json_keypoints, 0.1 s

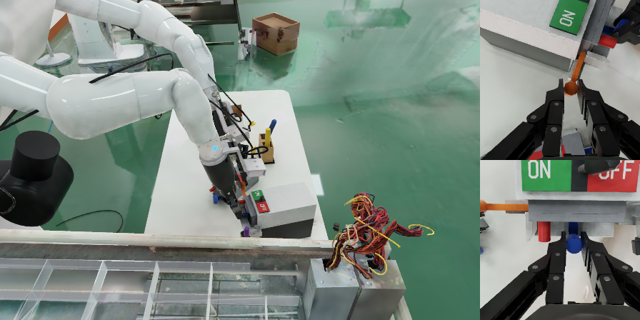R 570 -129 114, 24 9 -97, 31 -95 -1, 16. L 574 -27 135, 37 -47 -80, -79 -62 0, 15. Camera 623 -801 876, -5 77 -64, 100 6 -1
{"right": {"points": [540.9, -138.9, 230.2, 564.6, -111.6, 114.4, 575.6, -145.8, 114.2]}, "left": {"points": [530.1, 28.5, 231.2, 560.5, -38.2, 134.6, 587.9, -16.7, 134.7]}}

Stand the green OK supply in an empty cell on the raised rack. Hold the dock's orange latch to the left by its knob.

{"right": {"points": [516.5, -147.2, 230.8, 532.7, -131.2, 112.5, 538.8, -150.3, 112.5]}, "left": {"points": [530.1, 28.5, 231.3, 564.3, -35.1, 134.6, 584.0, -19.7, 134.7]}}
